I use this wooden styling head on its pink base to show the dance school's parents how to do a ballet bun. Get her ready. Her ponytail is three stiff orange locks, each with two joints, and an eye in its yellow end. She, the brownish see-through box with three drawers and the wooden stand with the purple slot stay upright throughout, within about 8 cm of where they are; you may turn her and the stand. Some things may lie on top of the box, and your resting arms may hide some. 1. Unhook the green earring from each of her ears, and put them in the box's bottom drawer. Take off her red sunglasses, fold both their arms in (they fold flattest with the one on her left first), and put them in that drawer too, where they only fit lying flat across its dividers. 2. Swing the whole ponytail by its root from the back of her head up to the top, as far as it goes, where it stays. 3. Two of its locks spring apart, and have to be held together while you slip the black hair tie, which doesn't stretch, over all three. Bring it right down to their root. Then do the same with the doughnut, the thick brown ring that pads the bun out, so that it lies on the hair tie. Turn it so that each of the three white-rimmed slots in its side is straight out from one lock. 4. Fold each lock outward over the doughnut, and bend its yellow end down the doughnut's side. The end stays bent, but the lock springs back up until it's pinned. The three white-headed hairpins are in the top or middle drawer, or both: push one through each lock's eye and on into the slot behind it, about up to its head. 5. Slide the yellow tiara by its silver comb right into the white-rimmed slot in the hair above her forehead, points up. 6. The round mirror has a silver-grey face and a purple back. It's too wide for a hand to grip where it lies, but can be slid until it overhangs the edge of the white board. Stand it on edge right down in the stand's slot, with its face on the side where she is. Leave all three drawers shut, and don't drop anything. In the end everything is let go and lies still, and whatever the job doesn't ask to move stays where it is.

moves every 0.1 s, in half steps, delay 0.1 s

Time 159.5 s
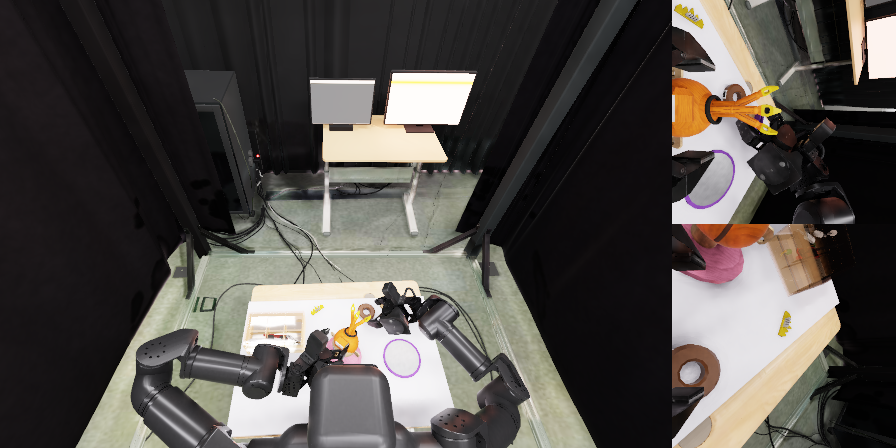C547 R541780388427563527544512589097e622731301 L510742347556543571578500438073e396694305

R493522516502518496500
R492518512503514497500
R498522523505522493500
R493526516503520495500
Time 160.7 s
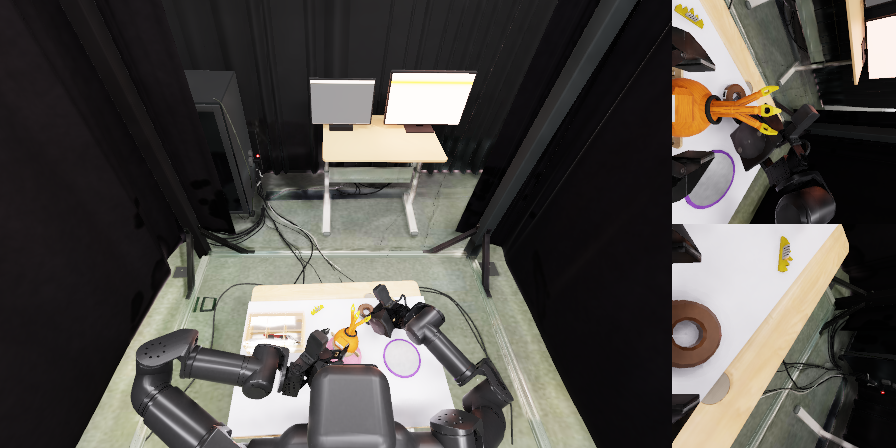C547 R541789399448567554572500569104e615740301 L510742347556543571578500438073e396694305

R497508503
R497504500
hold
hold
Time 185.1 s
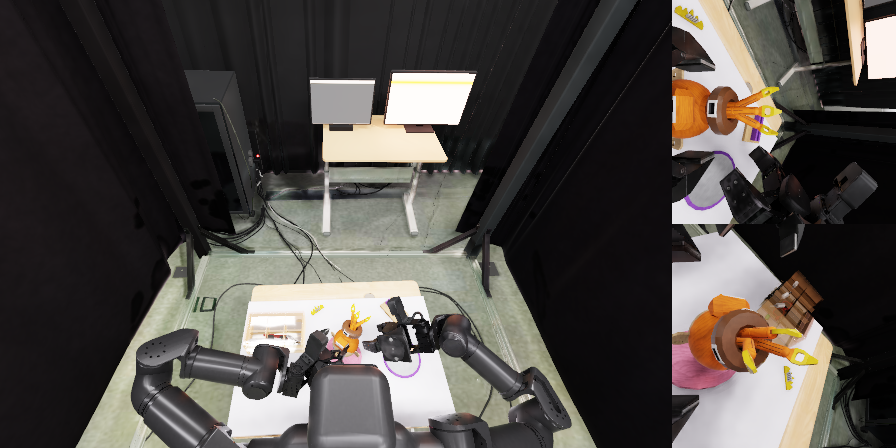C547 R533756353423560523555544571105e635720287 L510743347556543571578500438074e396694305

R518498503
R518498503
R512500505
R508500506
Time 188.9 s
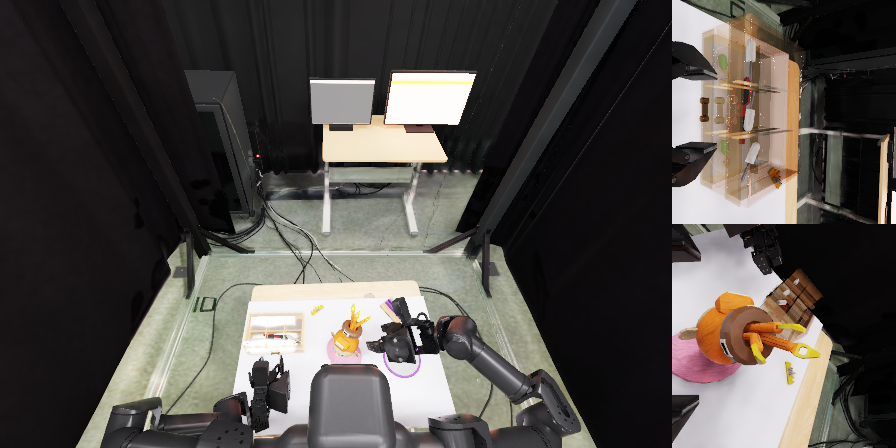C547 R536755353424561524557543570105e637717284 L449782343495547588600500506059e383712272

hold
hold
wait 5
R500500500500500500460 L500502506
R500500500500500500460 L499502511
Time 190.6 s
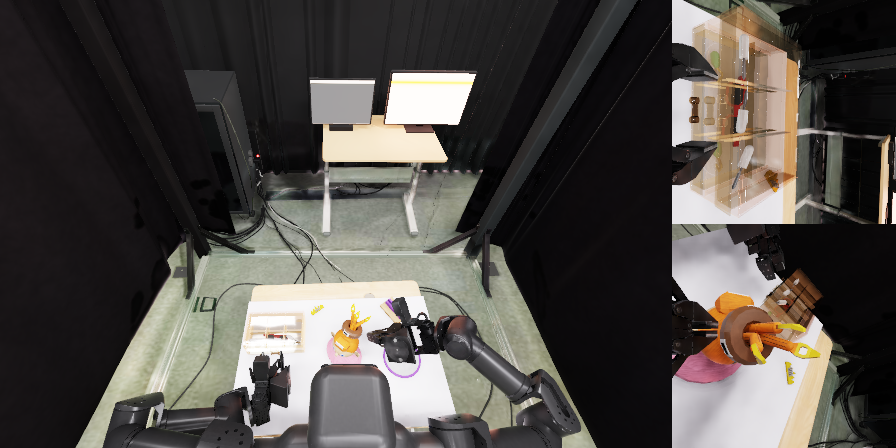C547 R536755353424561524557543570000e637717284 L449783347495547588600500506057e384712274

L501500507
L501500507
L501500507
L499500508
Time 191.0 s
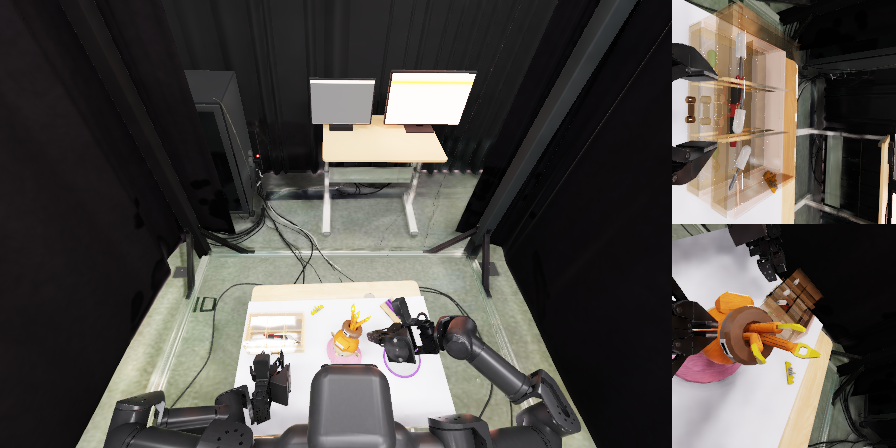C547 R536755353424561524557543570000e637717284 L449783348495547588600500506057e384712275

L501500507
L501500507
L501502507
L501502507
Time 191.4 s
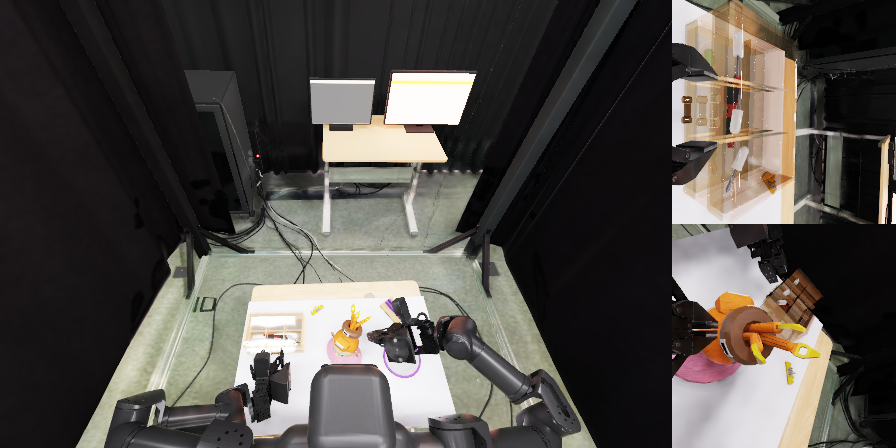C547 R536755353424561524557543570000e637717284 L449783350495547588600500506057e384712276

L501500507
L501500507
L500500506
L500500503500502500464
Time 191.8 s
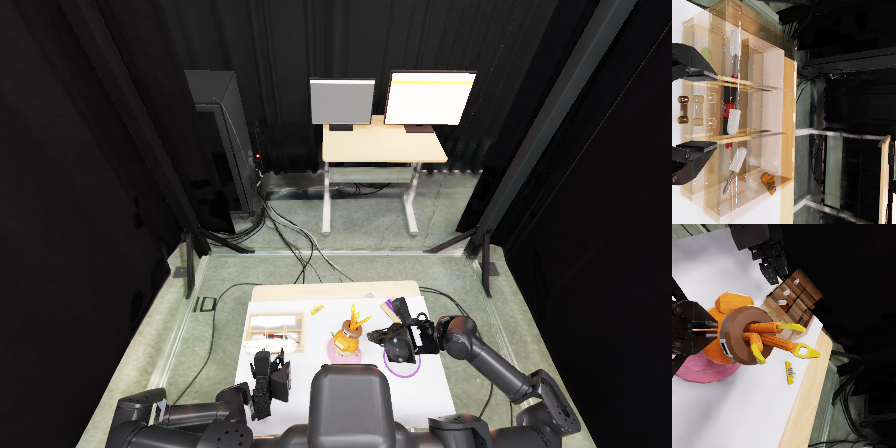C547 R536755353424561524557543570000e637717284 L449784351495547588600500506057e384713276

L498498501500502500464
L497498500500500500474
L500498500500500500490
L500498500500500500490
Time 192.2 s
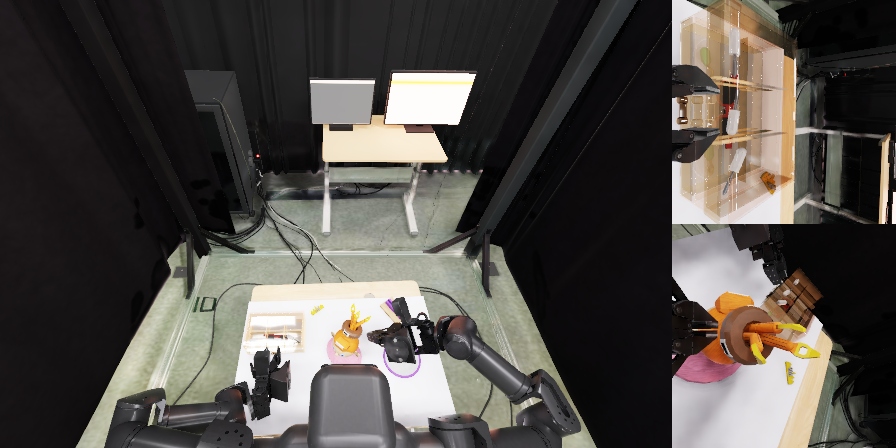C547 R536755353424561524557543570000e637717284 L449784351496547588600500505032e384712276

L500498500500500500490
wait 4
L500502497
L500504494
L501504483
L502504475
L503504469
L501504470
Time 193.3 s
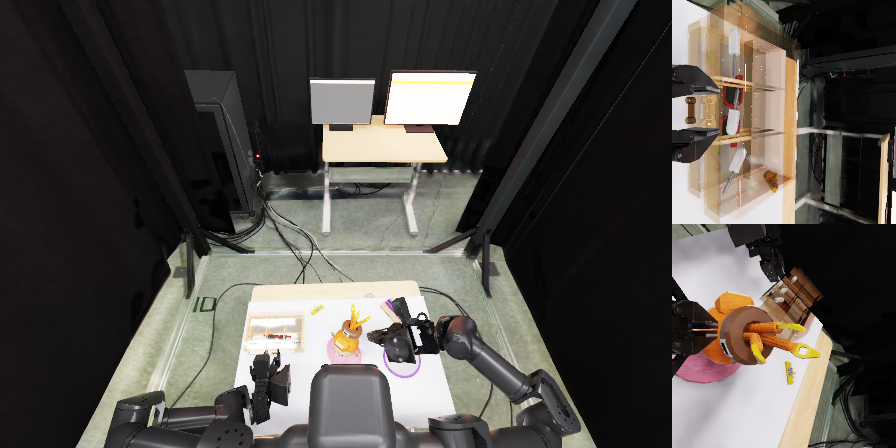C547 R536755353424561524557543570000e637717284 L449784348495547588600500505032e384713275

L501504470
L503502469
L503502466
L501504470
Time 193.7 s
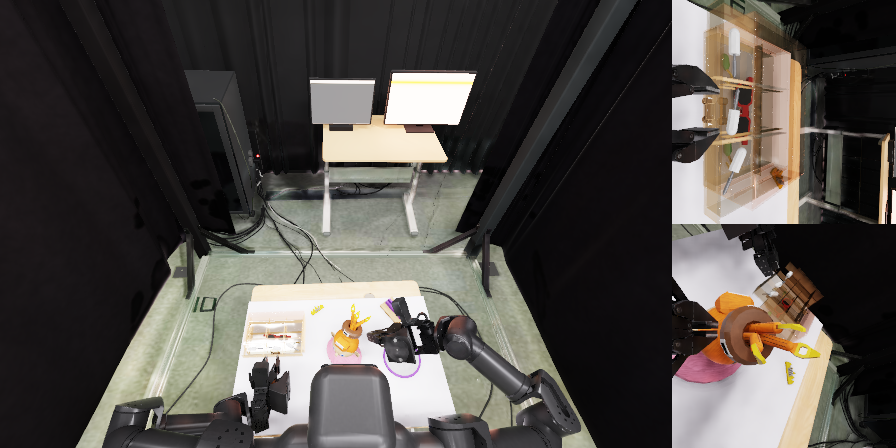C547 R536755353424561524557543570000e637717284 L449784343495547588600500505032e384713273

L502504472
L503504469
L501502467
L501502470
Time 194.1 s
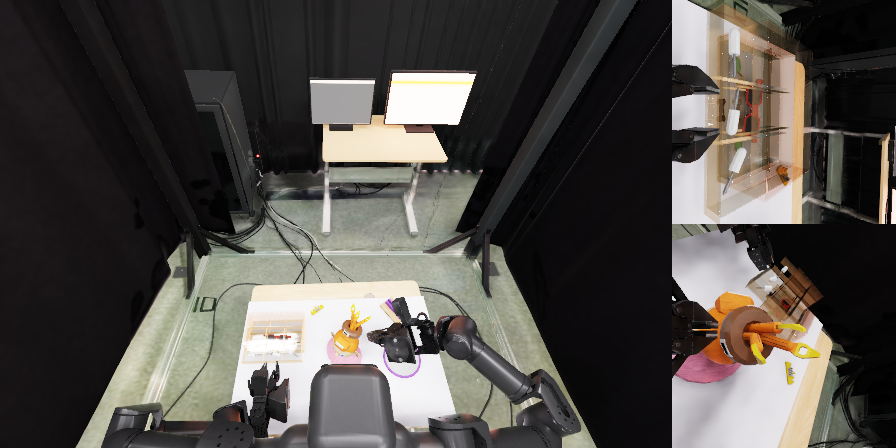C547 R536755353424561524557543570000e637717284 L450784337495547588600500505032e383713271

L502502472
L501504473
L502504475
L501502476
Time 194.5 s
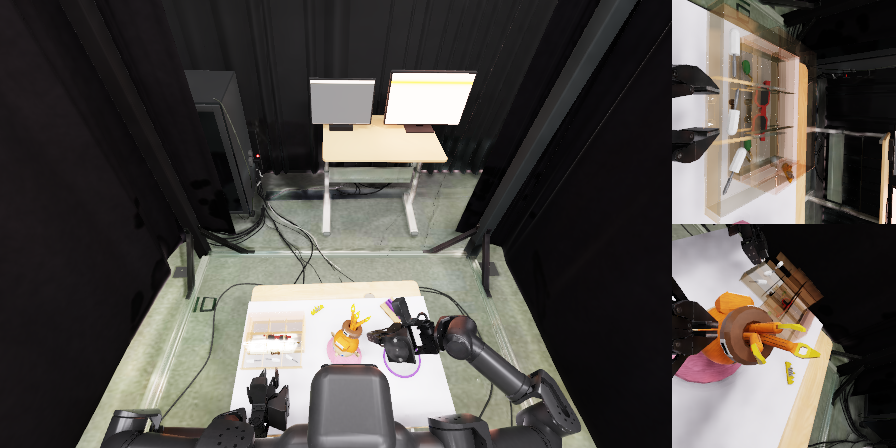C547 R536755353424561524557543570000e637717284 L450784332495547588600500505032e383713269

L502502477
L501502486
L502502493500500500520
L502502496500500500520
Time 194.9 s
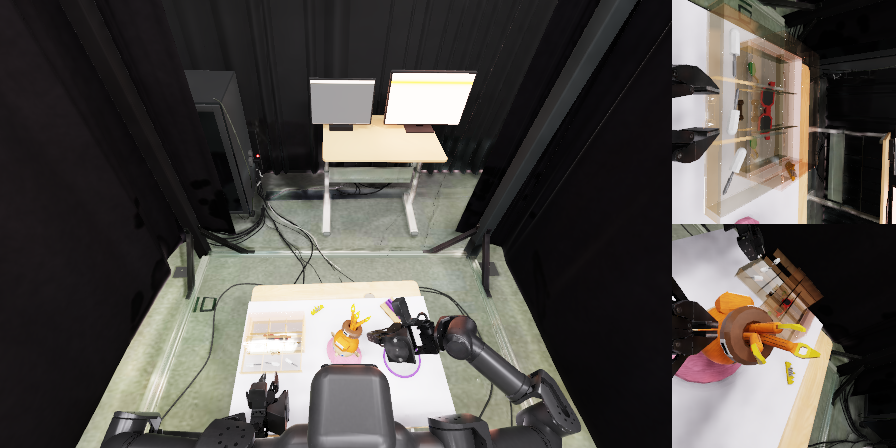C547 R536755353424561524557543570000e637717284 L450784329495547588600500505033e383713268

L502504496499500498516
L500504497497500500505
L500506497
hold
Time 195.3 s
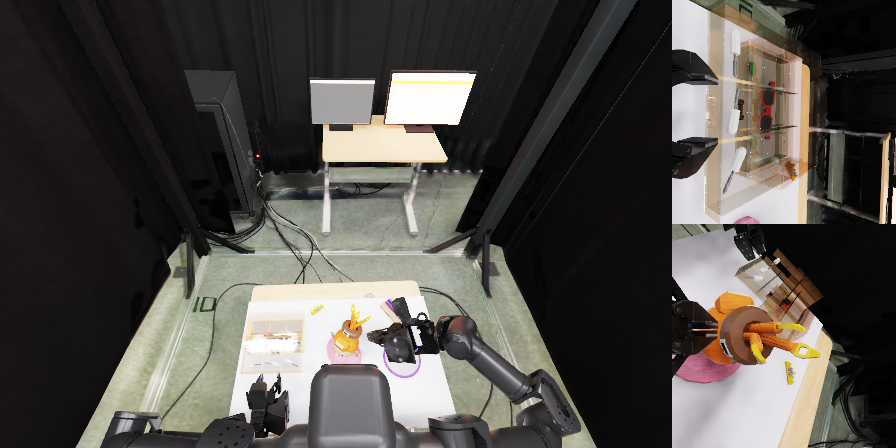C547 R536755353424561524557543570000e637717284 L450784328495547588600500505050e383713268

hold
L499490496
L499478493
L501470492
L502468493
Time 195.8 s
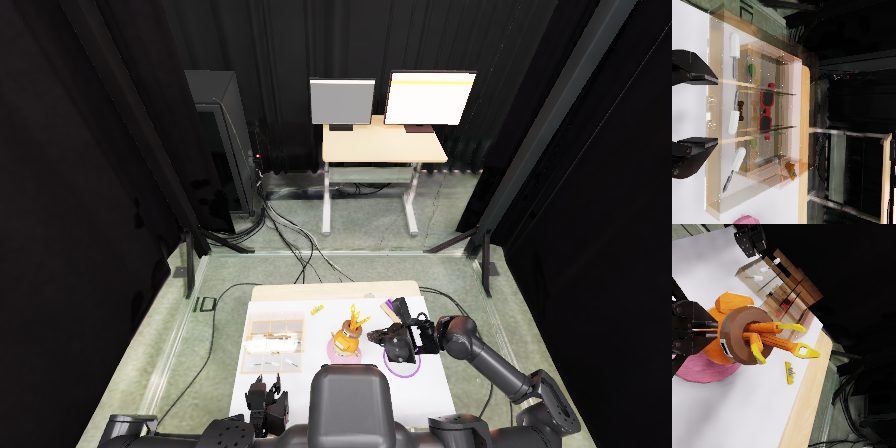C547 R536755353424561524557543570000e637717284 L450782327495547588600500505050e382711266

L502470493
L502480496
L502490499
hold
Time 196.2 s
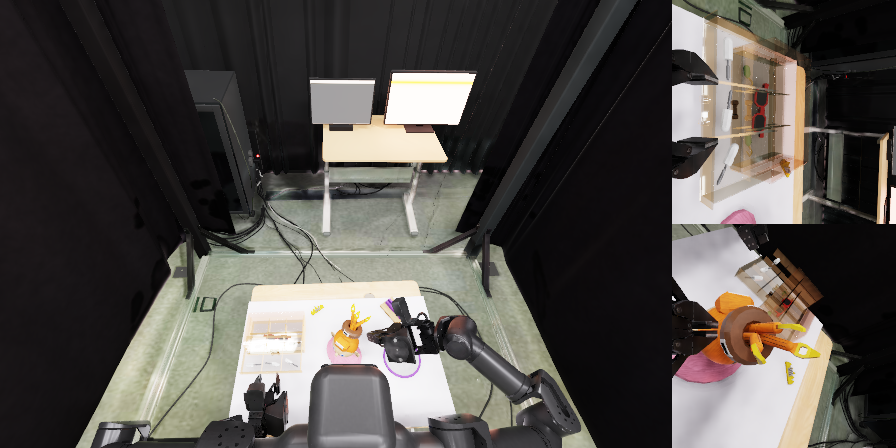C547 R536755353424561524557543570000e637717284 L450777326495547588600500505050e381708262

hold
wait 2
L504494505495514507500
L509490508488526513500
L507482515484528516493
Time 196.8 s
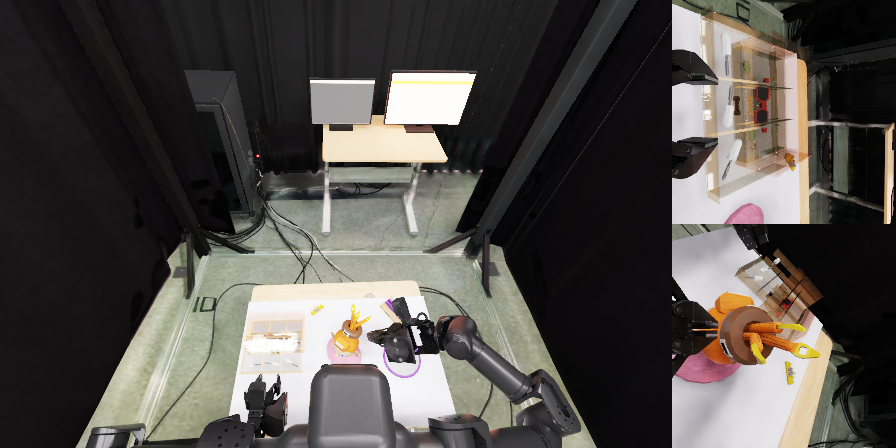C547 R536755353424561524557543570000e637717284 L451777326499549587600502500050e381706260

L510478518487530516493
L510476518489530515491
L509478516487530516494
L507476518487530516493
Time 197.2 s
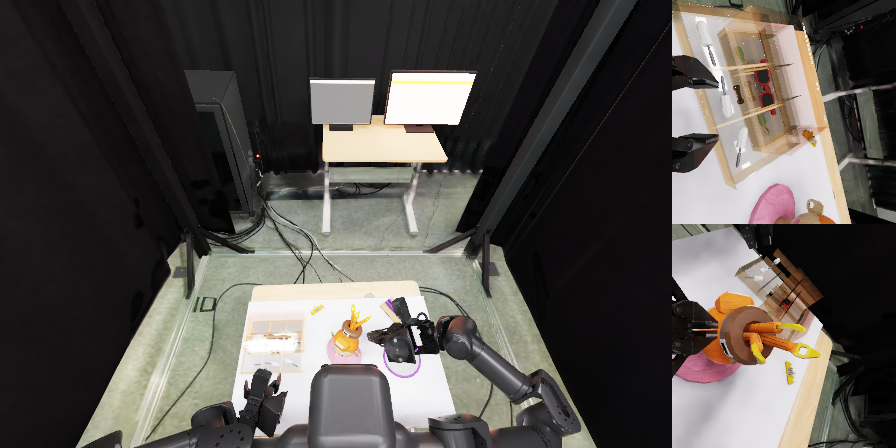C547 R536755353424561524557543570000e637717284 L453775327512562578596513474042e381697249

L508476519489530517495
L508478519490530516493
L511480519489532515495
L508482519487532516493
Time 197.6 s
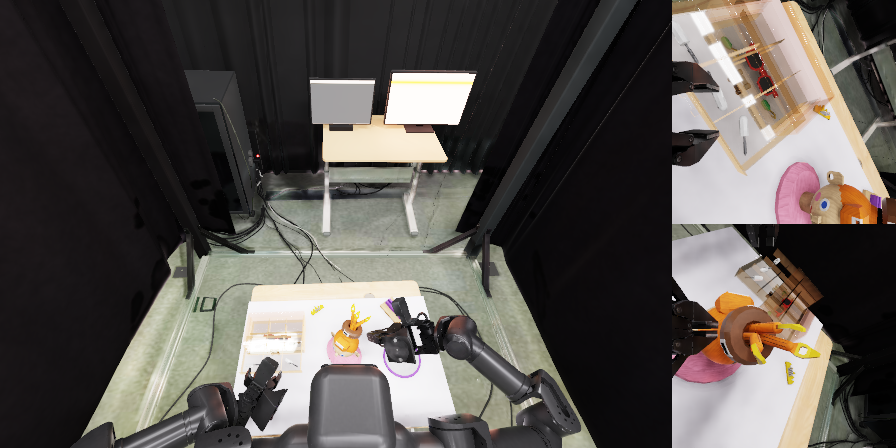C547 R536755353424561524557543570000e637717284 L455773329520571568587518455036e381695248

L507482523489530517495
L508486522489530517492
L508488519487530516494
L507490520487530516494
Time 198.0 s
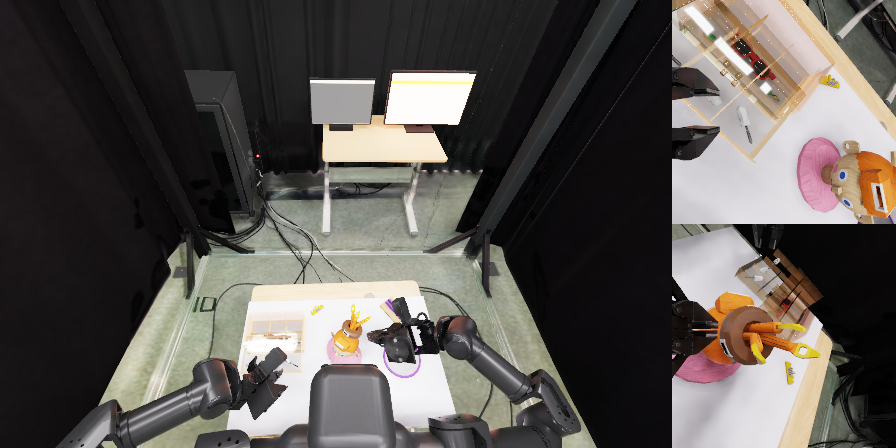C547 R536755353424561524557543570000e637717284 L457771331526582551570521432027e380696261

L507492520487530516500
L508494519487530516500
L509496516487532516500
L507498518487532516500
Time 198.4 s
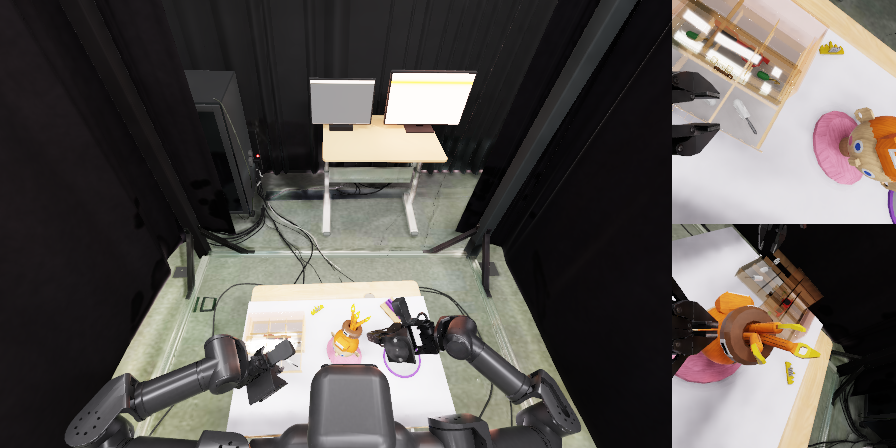C547 R536755353424561524557543570000e637717284 L459771333526590536550519415023e382697276

L507498518487530516500
L509500516486530517500
L510502515484530516500
L505504509492516509500
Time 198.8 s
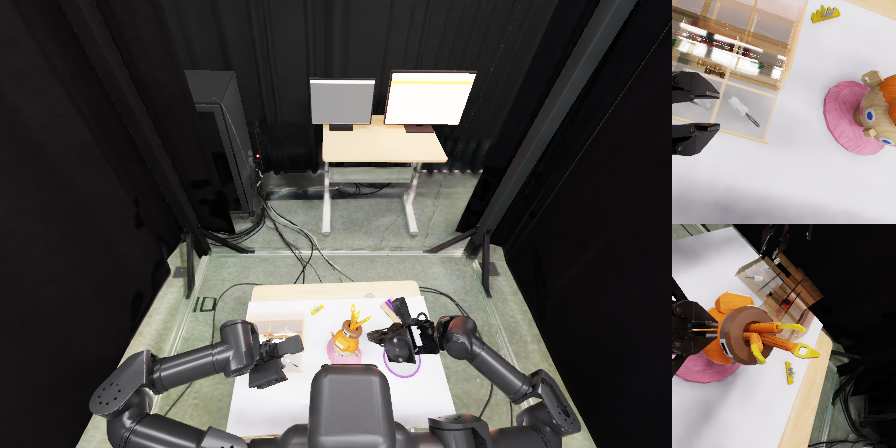C547 R536755353424561524557543570000e637717284 L460771335521596520527514405023e386697289

L504504507494514508500
L504506505489520512500
L506506508491520511500
L504508505492518509500e519470531
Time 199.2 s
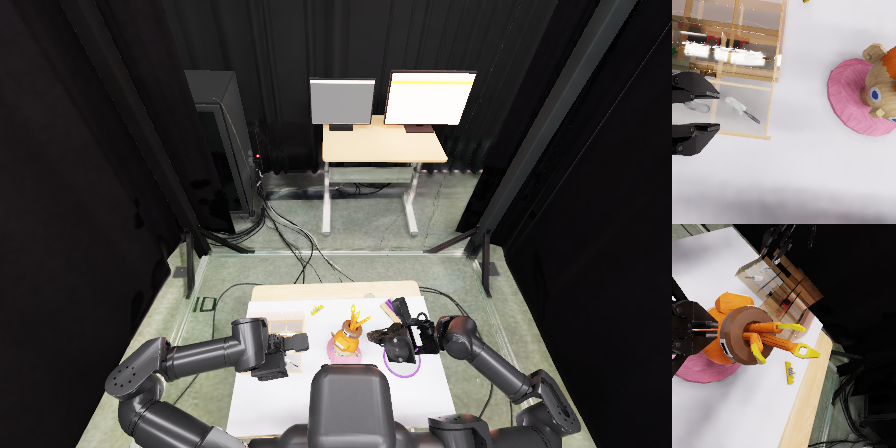C547 R536755353424561524557543570000e637717284 L461772337517598511513509401023e390695297

L504506505491518508500e520466530
L501506507492516509500
L502506506494512508500
L504504505494512508500
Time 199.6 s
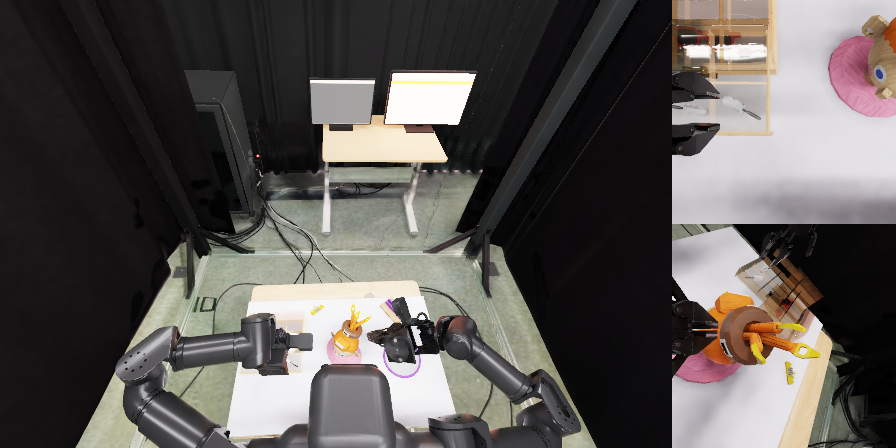C547 R536755353424561524557543570000e637717284 L462773338512599503501503400023e394690303

L504504505494512508500
L504504505494512505500
L504504505494512505500
L502504506495510507500e518476519
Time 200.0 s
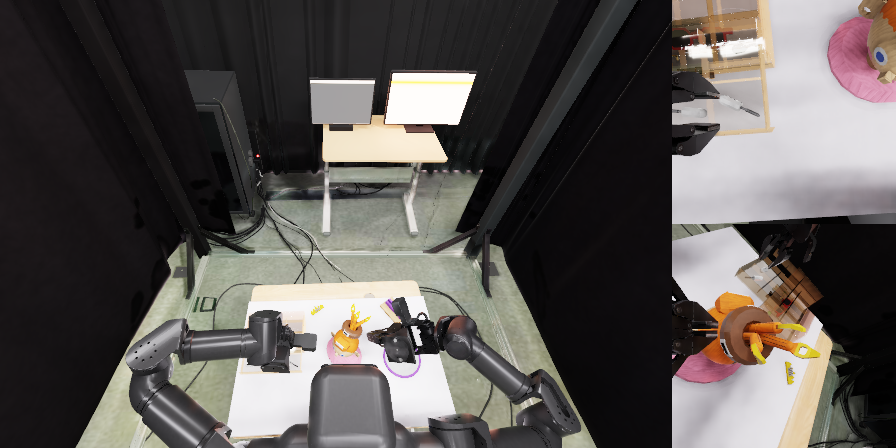C547 R536755353424561524557543570000e637717284 L463774338507600497492498400023e397688307

L501502504495508504500e516478516
L501502504495508504500
L501504504495510507500
L504504505495512507500
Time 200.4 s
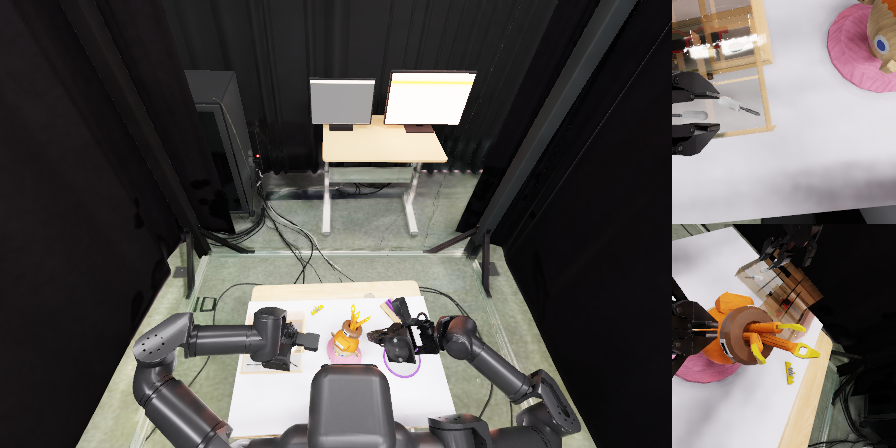C547 R536755353424561524557543570000e637717284 L463774339504600494487495401023e400684309

L502504506494512505500
L502504506494512505500
L501502504497510505500
hold
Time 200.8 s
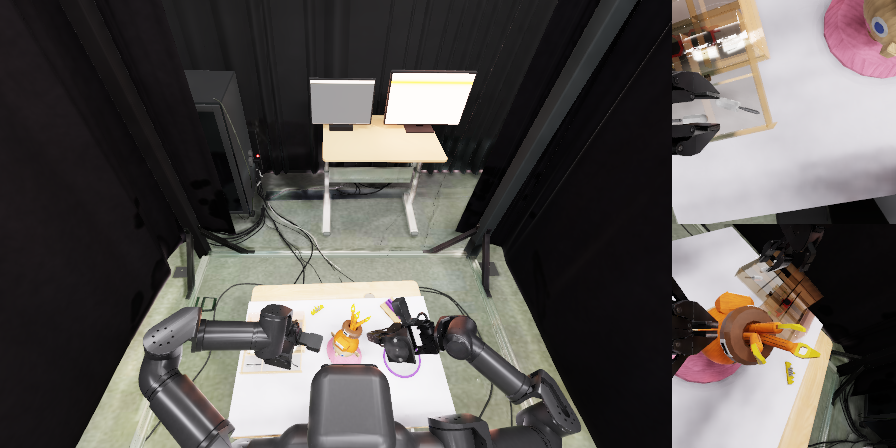C547 R536755353424561524557543570000e637717284 L464775340498599489478489403023e404682313

hold
hold
hold
L501512502
L500524503
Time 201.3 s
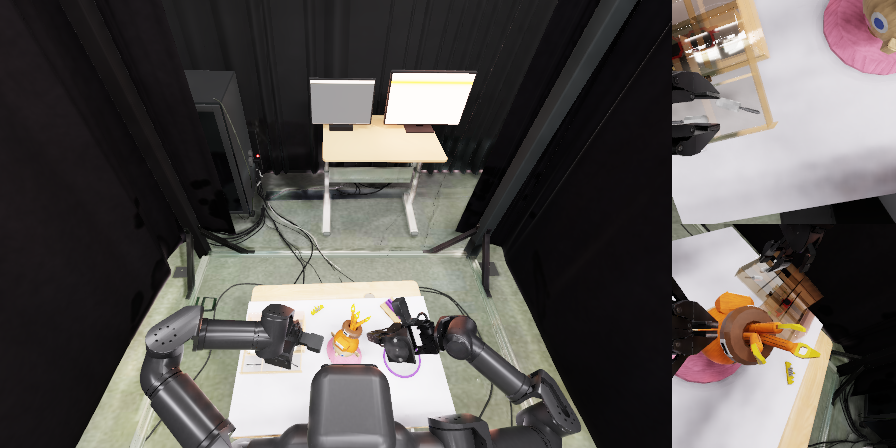C547 R536755353424561524557543570000e637717284 L464775340497599489477489403023e404682313

L497532500
L499532498
L499532498
L500526500
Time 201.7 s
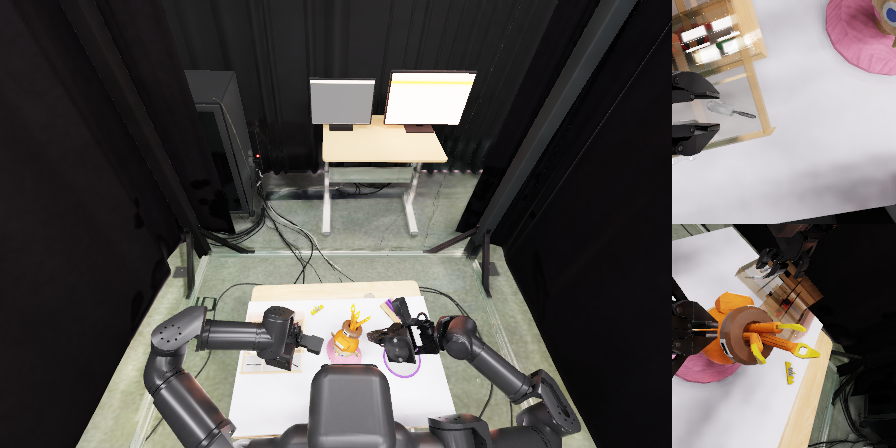C547 R536755353424561524557543570000e637717284 L464781340497599490477489403023e405684315

L500526500
L499534493
L499534483494500500478
L500532482493500501479
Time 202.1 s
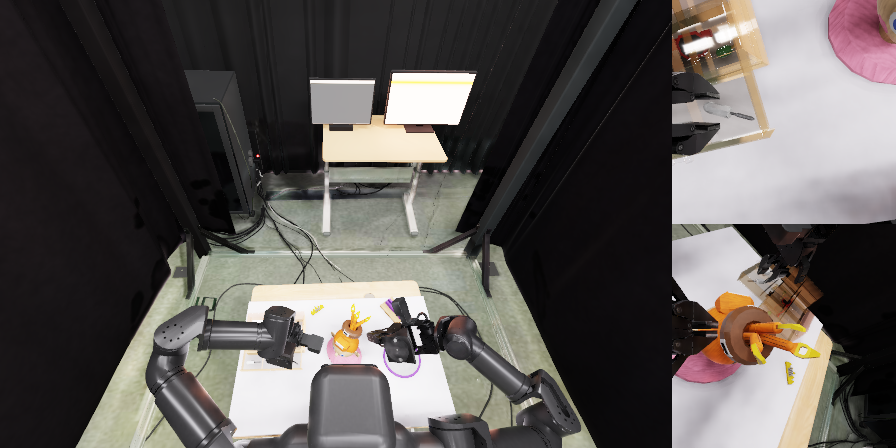C547 R536755353424561524557543570000e637717284 L464782343498600492477492403017e406685315

L498532479493500501488
L494524487
L491518486
L491516489
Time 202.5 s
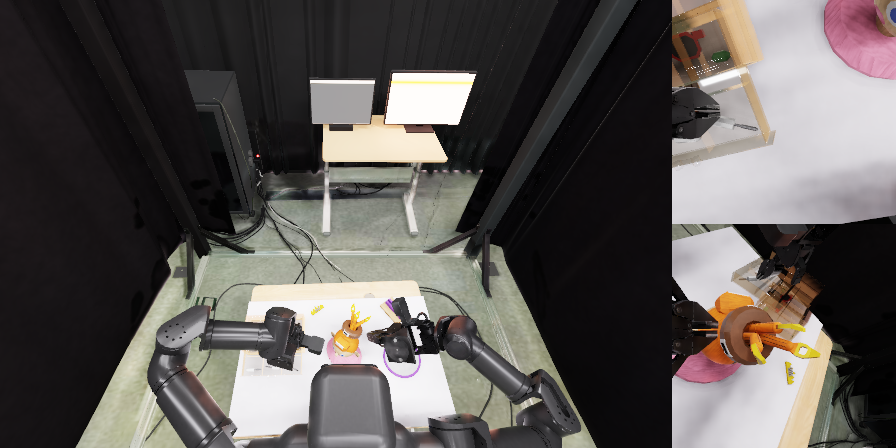C547 R536755353424561524557543570000e637717284 L465783342498599490476490403000e406686316

L500500500500500500500
L500500500
L501498504
hold
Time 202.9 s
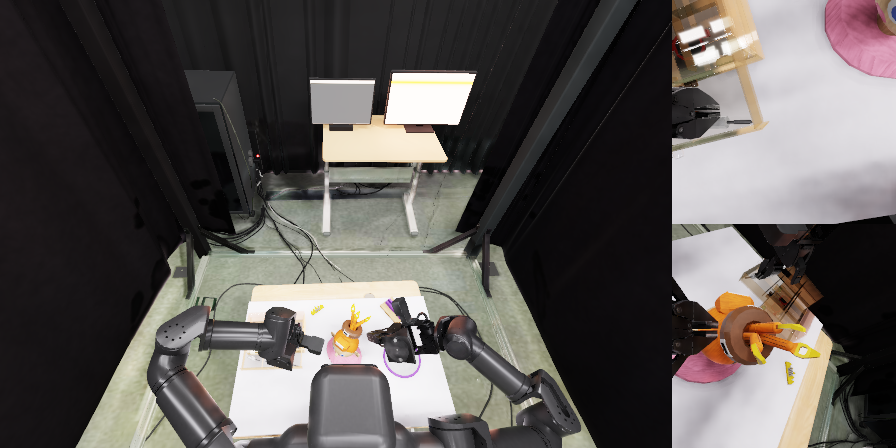C547 R536755353424561524557543570000e637717284 L464784342498599490476490403000e406686316

hold
hold
L500488500
L500476500
L500470500
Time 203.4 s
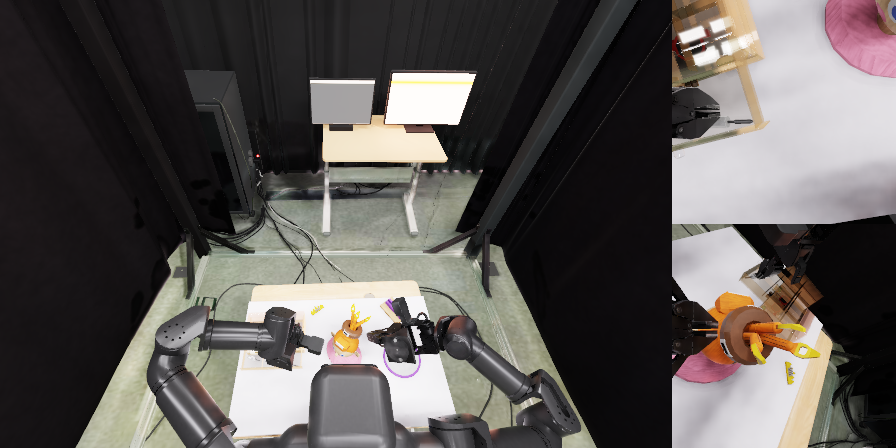C547 R536755353424561524557543570000e637717284 L464783342498599490476490403000e406686315

L500470494503494500514
L500472487504488499507
L502482490504492499506
L501492492504492499508
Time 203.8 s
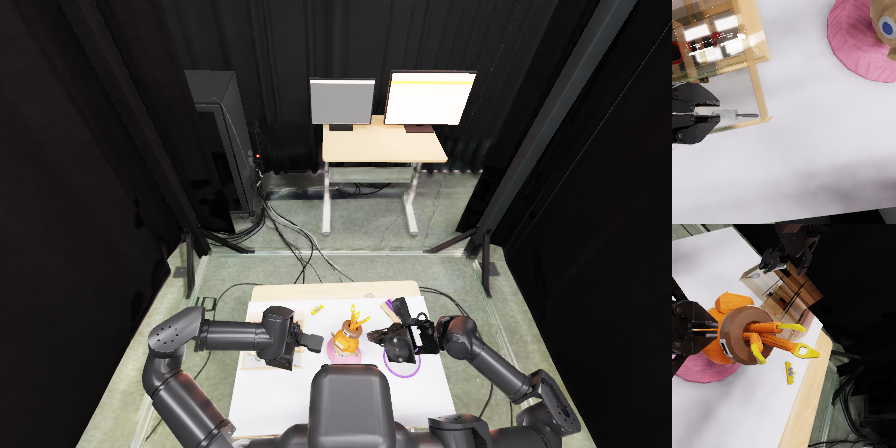C547 R536755353424561524557543570000e637717284 L464778340498600492481492402007e404684314

L500498487503490500509
L500498484503490500507
L500498487504490499500
L500498487503490497500
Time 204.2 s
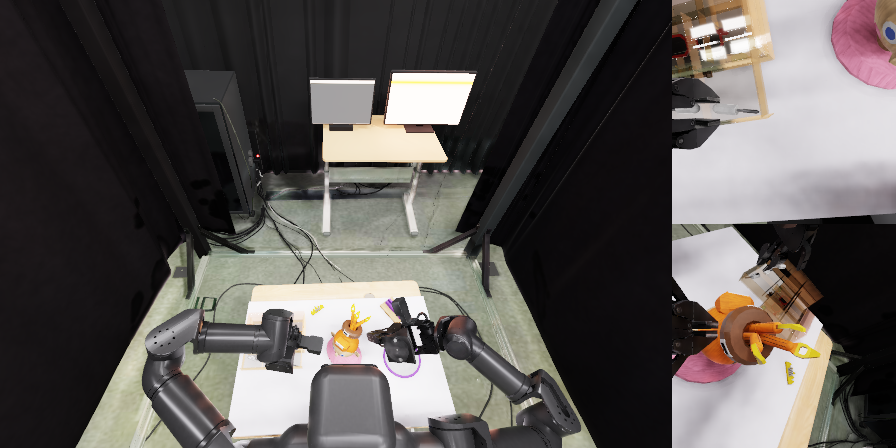C547 R536755353424561524557543570000e637717284 L464777338498600495488494401014e403686313

L501498489502492499500
L501498492502494499500e501492502
L501498492502494499512e503488500
L499498496503494500512
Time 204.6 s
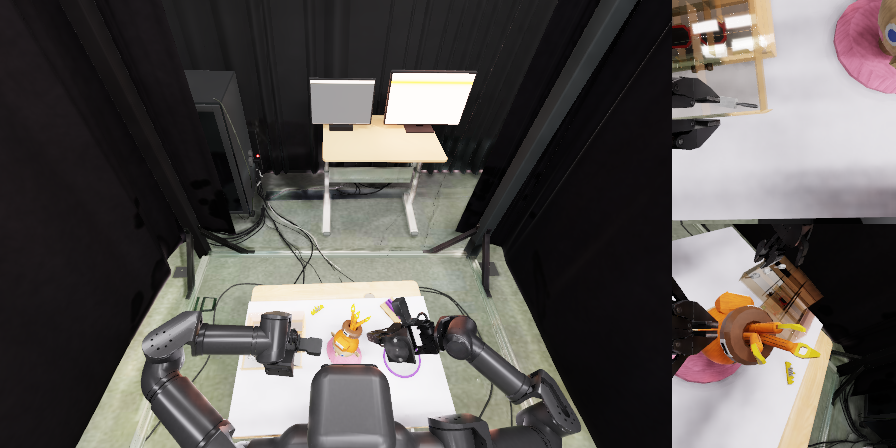C547 R536755353424561524557543570000e637717284 L464777336500600496493496400016e402687312

L499498496503494500508
L500498494503494500500
L499498493
L501500492500496500500e504484502
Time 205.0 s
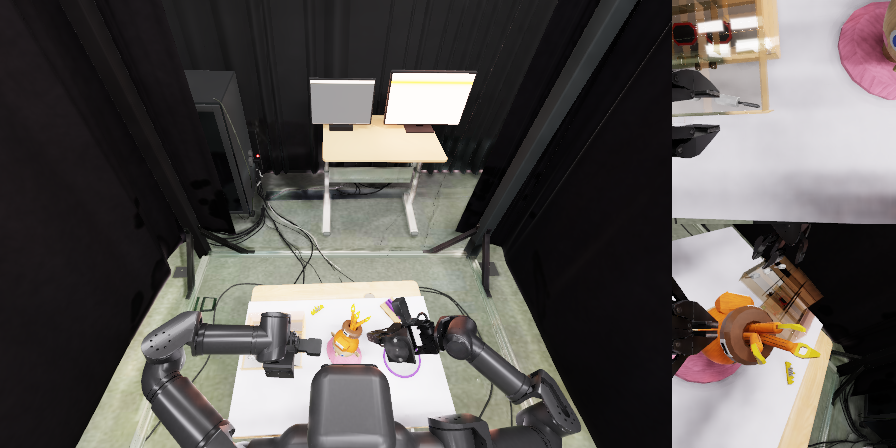C547 R536755353424561524557543570000e637717284 L463777335500600498497498400025e402687312

L499500493500494500500e504478502
L497498497503494500500
L499498496503494500500
L499498493
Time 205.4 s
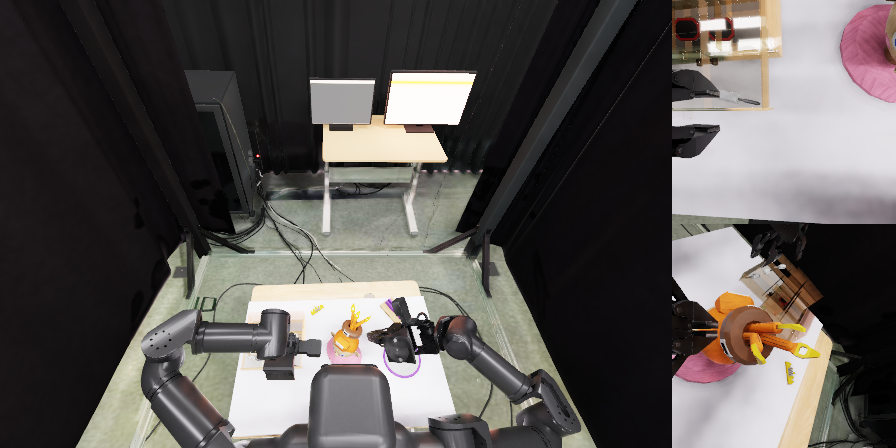C547 R536755353424561524557543570000e637717284 L463777334500600499501499400025e403685313

L499498493502494499500e502480499
L498498494502494499500e504474499
L496498498
hold
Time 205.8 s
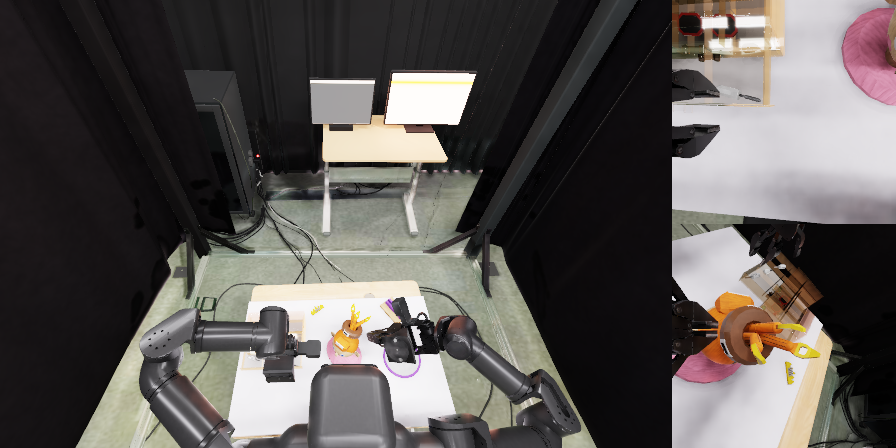C547 R536755353424561524557543570000e637717284 L463777333500600500505500400025e403683312

hold
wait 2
L500508497
L500514497
L499516496
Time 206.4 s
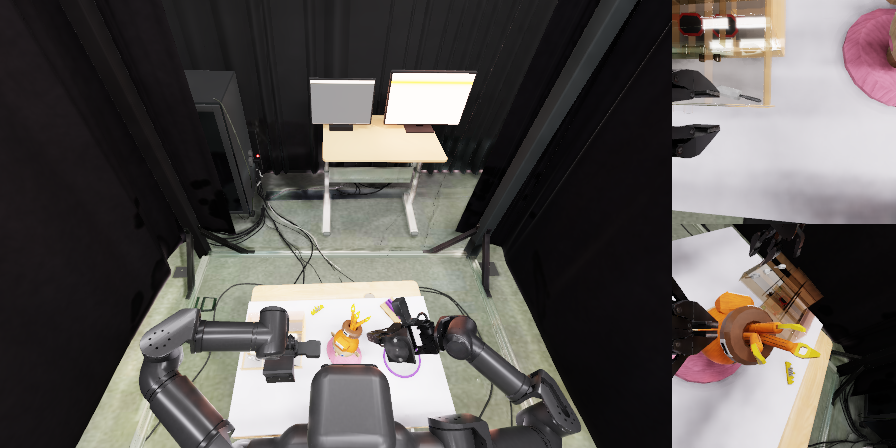C547 R536755353424561524557543570000e637717284 L463778333500600500505500400025e403683312

L499514498e508488506
L499512498e511482507
L497510500
L497510500
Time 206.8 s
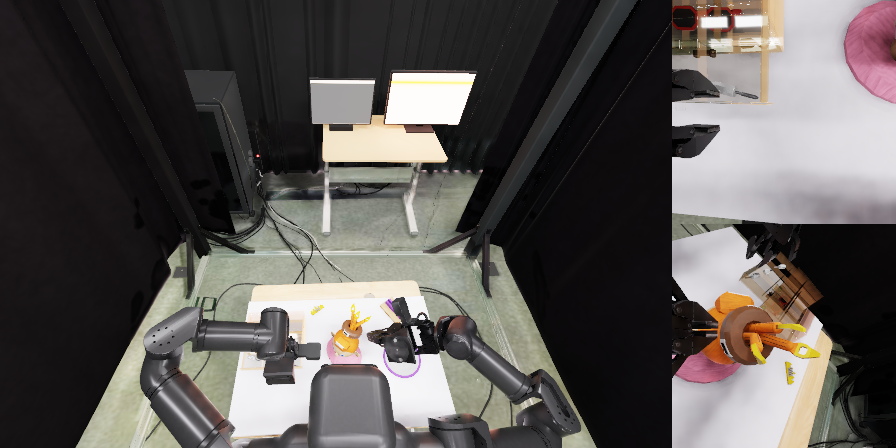C547 R536755353424561524557543570000e637717284 L463780332500600500504500400025e404682313

L499510498
L499508498
L500508500e507490505
L500508500e509488505
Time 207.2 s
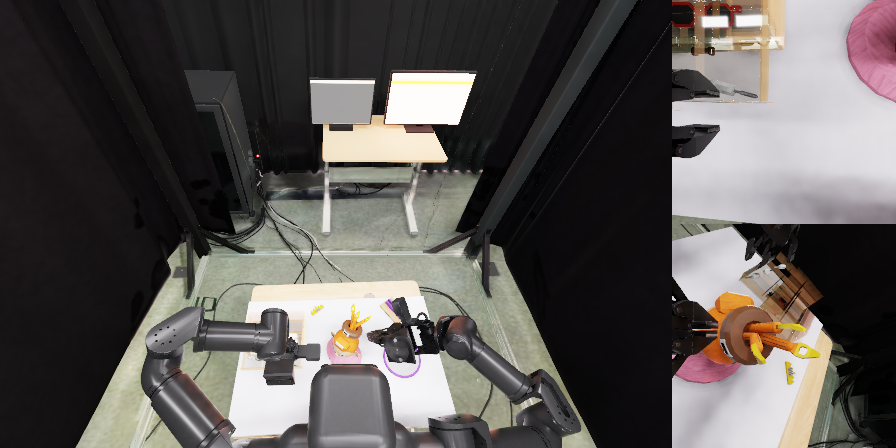C547 R536755353424561524557543570000e637717284 L463782332500600500505500400025e404682314

L497506500
L497506500
L500506500
L500504497
